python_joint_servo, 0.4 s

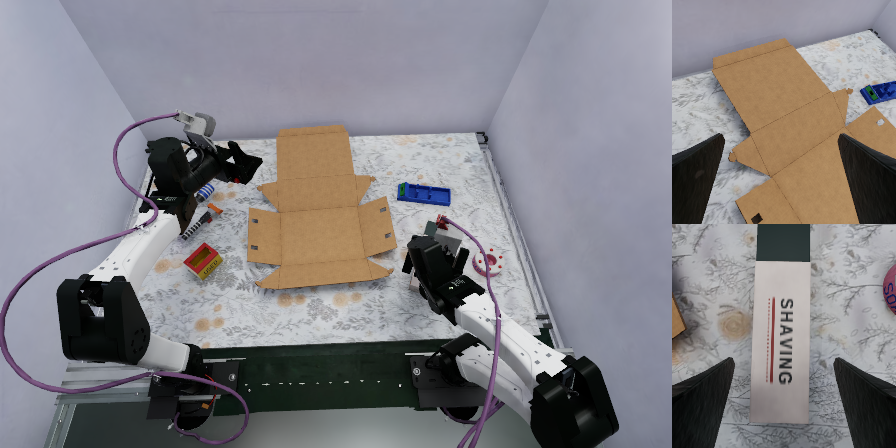R joints 26 53 24 -17 35 31, 249 -275 80, 76 -28 -58, -34 -94 0, 80. L joints -5 86 63 13 29 -9, 453 181 267, 82 -55 -14, -51 -83 23, 91. Camera -144 -28 913, 53 -1 -85, -3 -100 -1
right.servo_j([0.448, 0.921, 0.417, -0.303, 0.610, 0.549])
right.gripper.move(0.080)
left.servo_j([-0.086, 1.499, 1.108, 0.222, 0.500, -0.151])
left.gripper.move(0.091)

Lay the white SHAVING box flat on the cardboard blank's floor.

right.servo_j([0.415, 1.087, 0.351, -0.012, 0.605, 0.541])
